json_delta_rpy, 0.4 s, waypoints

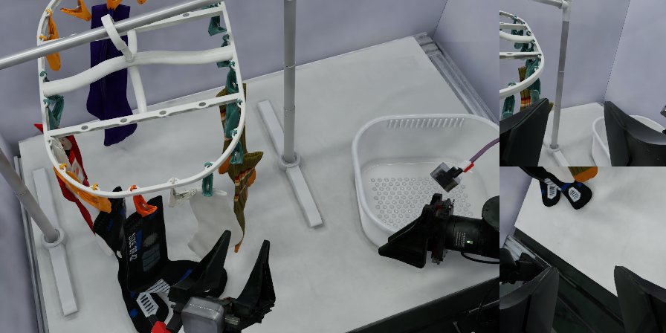R 158 -71 235, 63 71 -33, 42 -66 -62, 50. L 147 205 452, 74 -46 48, -61 -77 19, 50. Camera -130 296 1097, 51 -18 -84, -34 -94 0

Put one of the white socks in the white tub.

{"right": {"position": {"x": 51.2, "y": 117.9, "z": 34.4}, "rotation": {"roll": -13.9, "pitch": -30.2, "yaw": 10.8}}, "left": {"position": {"x": 56.6, "y": 78.3, "z": -29.5}, "rotation": {"roll": 13.9, "pitch": -4.1, "yaw": 26.0}, "grip": 0.59}}
